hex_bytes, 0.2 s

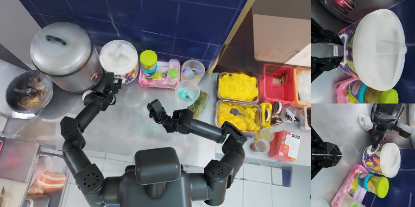R -27 1221 388, -42 67 62, 83 0 56, 0. L -261 1314 606, 8 68 72, 99 1 -12, 30. Camera 1452, 1 95 31, 100 -1 0

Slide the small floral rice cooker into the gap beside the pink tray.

800800800800800800FFF7B58027F0800800800B31
